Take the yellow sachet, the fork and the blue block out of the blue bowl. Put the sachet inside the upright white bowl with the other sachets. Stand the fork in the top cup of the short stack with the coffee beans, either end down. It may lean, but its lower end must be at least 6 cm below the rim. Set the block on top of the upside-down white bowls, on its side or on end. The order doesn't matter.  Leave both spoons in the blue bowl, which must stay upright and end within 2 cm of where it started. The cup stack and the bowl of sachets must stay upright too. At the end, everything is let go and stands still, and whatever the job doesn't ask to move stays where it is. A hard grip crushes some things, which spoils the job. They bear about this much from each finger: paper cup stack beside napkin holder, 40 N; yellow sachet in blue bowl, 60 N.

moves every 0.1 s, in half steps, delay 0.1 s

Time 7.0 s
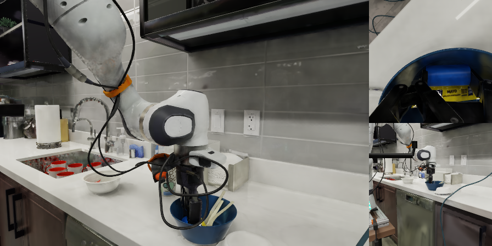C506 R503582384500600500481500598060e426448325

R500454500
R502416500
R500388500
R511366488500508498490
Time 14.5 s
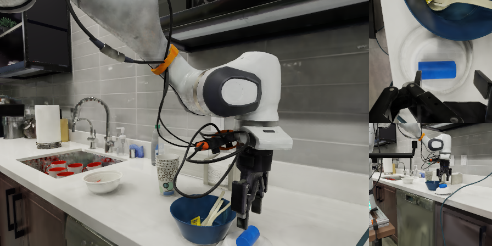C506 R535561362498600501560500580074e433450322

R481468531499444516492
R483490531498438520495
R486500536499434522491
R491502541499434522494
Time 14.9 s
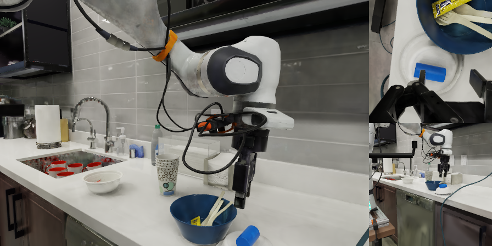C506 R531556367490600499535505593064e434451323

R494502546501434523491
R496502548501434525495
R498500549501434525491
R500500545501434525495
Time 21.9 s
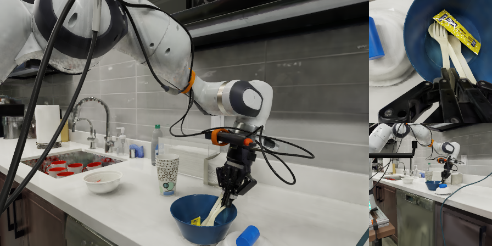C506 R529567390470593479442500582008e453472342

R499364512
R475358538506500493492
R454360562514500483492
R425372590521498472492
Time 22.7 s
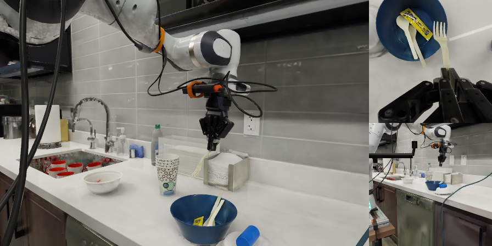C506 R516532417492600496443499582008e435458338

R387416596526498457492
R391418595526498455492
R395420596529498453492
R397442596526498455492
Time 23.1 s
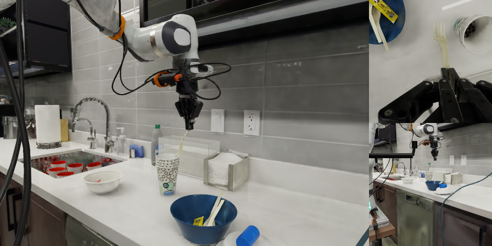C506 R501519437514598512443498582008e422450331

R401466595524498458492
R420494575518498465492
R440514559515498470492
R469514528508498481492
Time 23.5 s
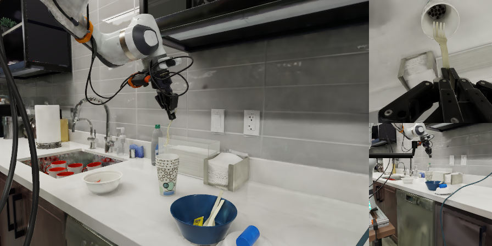C506 R487516452531592524443498582008e416447328

R489508504503498488492
R500498492500498492492
R505492489500498492492
R503490488497498493492
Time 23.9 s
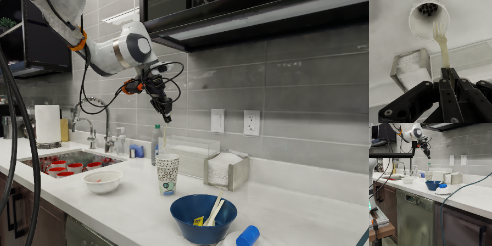C506 R485518454534590526443498582008e415447328

R503492486497498493492
R501494488
R500496492
R497498495
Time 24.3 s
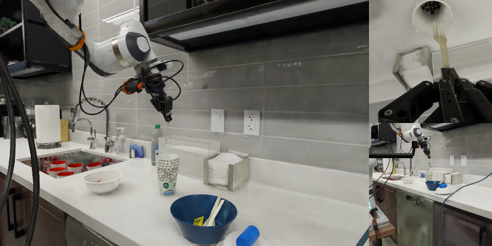C506 R485516453536590526442500582008e414446327

hold
hold
hold
hold
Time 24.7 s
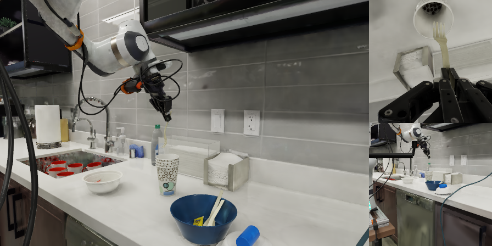C506 R485516452536590526442500582008e414446327

hold
R507526497
R511552494
R514580493
R515598495
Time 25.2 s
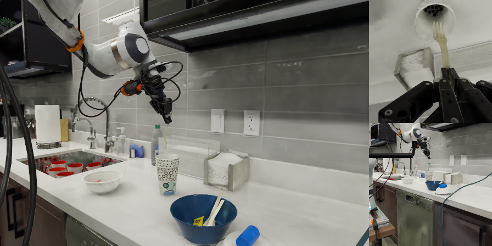C506 R486521451536590525442501582008e414446327

R513604499
R509606504
R507594506
R507584508
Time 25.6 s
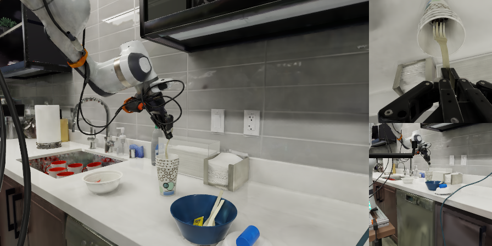C506 R486536450536590525442501582008e416447329

R509564506
R509550506
R509538506
R508534508
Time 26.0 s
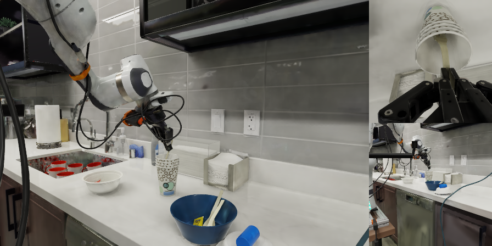C506 R486545450536590525442501582008e418449332

R508524508
R508516508
R508508508502500498518
R509504506502500498518
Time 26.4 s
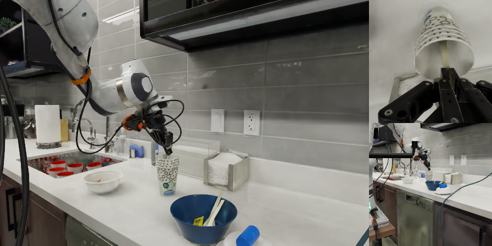C506 R486548450536590525442500582009e418449333

R507504506500500500517
R503504505500500500507
R501502506
R499500506
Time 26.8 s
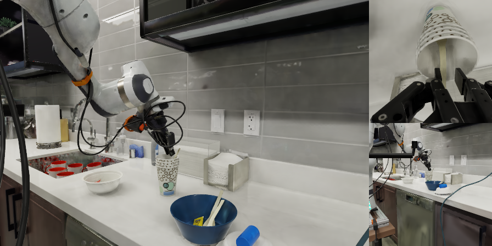C506 R487549450536590525442500582026e419449334

R501498504
R501498504
R502498502
R502498502
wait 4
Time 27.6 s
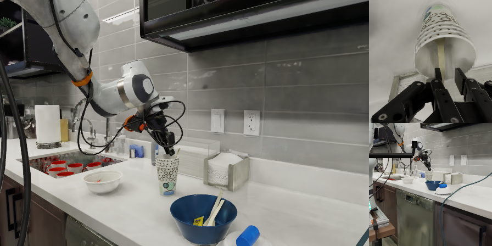C506 R487548451536590526442500582026e418449333

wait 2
R493478494
R488456491
R483428486
R480408481
R483396468496494501500
R489394459493490503500
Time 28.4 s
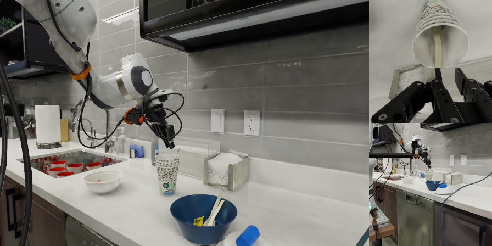C506 R487538451537589527443499582026e417448330

R506448426489472506500
R523502396484458507500
R540556363482446508508
R549588343479438510508
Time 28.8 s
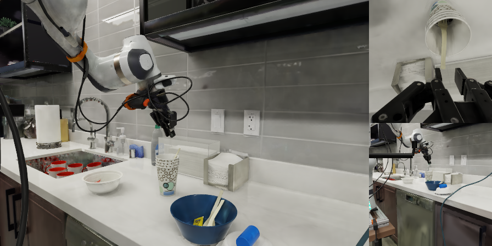C506 R490533442530592526431502572028e415446324

R548598337481434510509
R543594340484432509500
R539590343486432507511
R538588347486432507509
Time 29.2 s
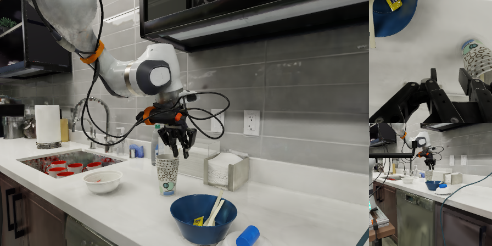C506 R500548419515596523411503546040e417445321

R534582354488434508505
R532580362486436509500
R522566388488448508500
R515554413490458508500
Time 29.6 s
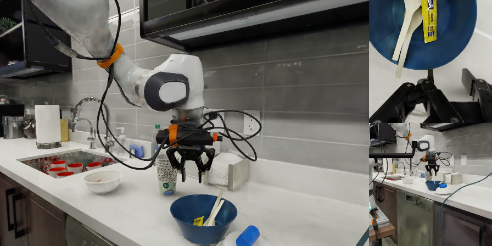C506 R507560399506598519401502517046e420445319

R501534449495472505500
R491518474497484505500
R487506487499490504500
R486502491501494504500
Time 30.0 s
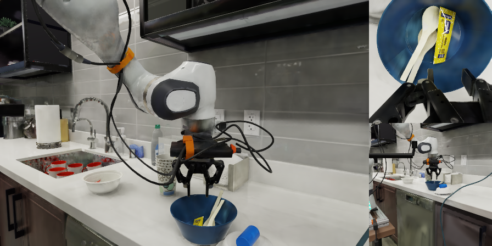C506 R509564394503599517400501507046e422446320

R487500493
R488500491
R490500492
R492498492
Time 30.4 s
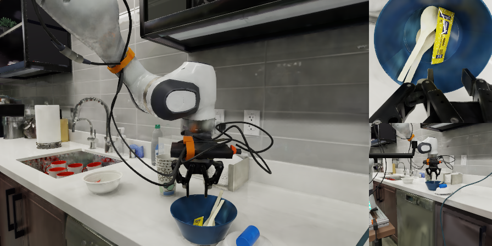C506 R508565393501598517400500505046e422446320

R493498494
R495498497
R494496499
R496496499
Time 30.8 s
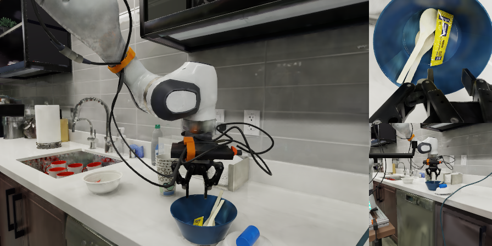C506 R508565393500598517400499505046e422446320

R496496499
hold
hold
hold
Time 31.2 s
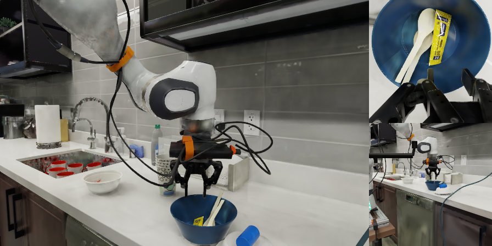C506 R507564393500598518400500505046e421446319

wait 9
R510528508507512497491
R517552514513524497491
R521572515515528497494
R520582513511524496500
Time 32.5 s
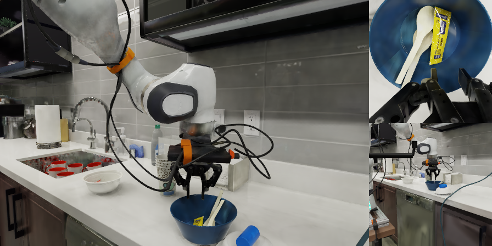C506 R508568394502597523401499512036e423446320

R516564510507516497500
R514554509503508497500
R513544507
R513538505
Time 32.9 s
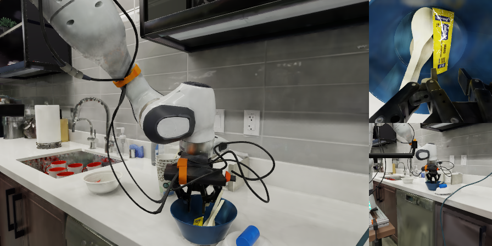C506 R509577394503597524402498519036e426448325

R511536505
R512532503
R510530502
R510528502
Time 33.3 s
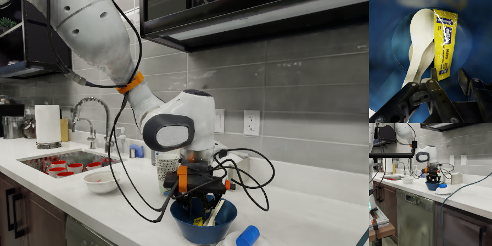C506 R509581395503597524402498520036e428449327

R510526502
R509526504
R509522504
R510516502
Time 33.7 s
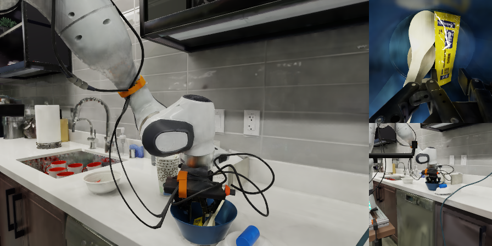C506 R509584395503597525402498520036e429450328

R512512503
R510508502503498495494
R509506504503498495494
R510506502
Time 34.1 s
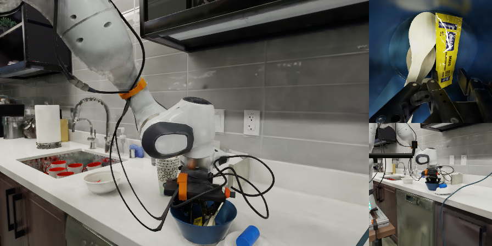C506 R509584395503597525402498519030e429451329

R508506502
R504506501
R502506500
R502506498
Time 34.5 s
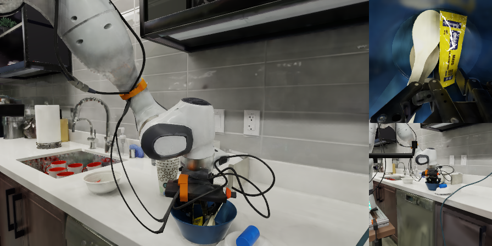C506 R510585395505596526402500519030e429451329

R500506498
R500506498
R500506498
R500506498498500502470
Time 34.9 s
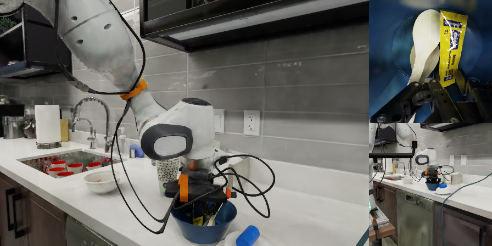C506 R510585395505596526402500519031e429451329

R500506498498500502470
R500506498498500502473
R500506498498500502476
R500506498498500502477
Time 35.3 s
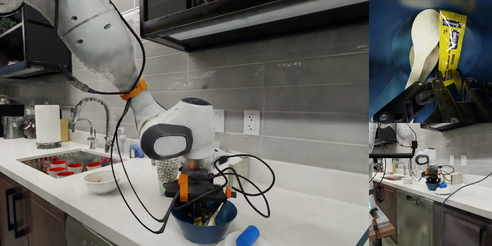C506 R510584395505596526402500518023e429450328

R500506498498500502477
R500506498
R500506498
R500506498
R500506498
R500506498
R500506498
R500506498
R500506498
R500506498
R500506498
R500506498
R500506498
R500486498
R500466498
R500436498
R500408498
R496370499
R492344498
R464342517
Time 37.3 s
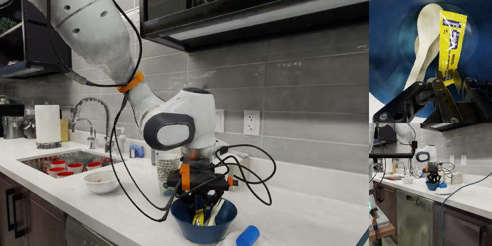C506 R511574396506596526402501517023e425448324

R435350533
R395392559
R366428579
R348460587
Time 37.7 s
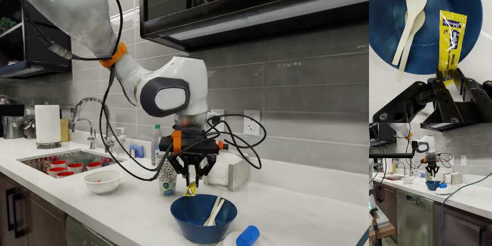C506 R502557405505596527402501517023e418445317

R341480588495504503490
R346486585
R355486583
R359484584498506498490
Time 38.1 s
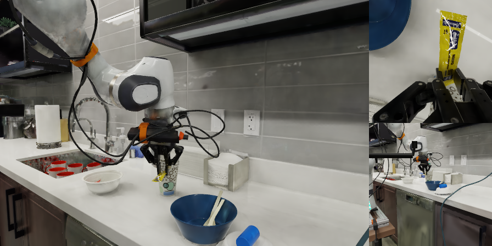C506 R478557421503597526401498517023e413444318

R361484584499504496490
R362484588499504496490
R365488591499506496490
R368490596499506496490
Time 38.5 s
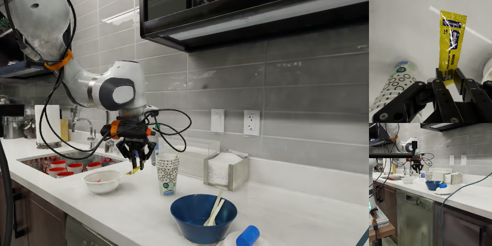C506 R455556434503597526401499516023e410444320

R373492603498506498490
R381492605
R389492605
R415490588498506498490
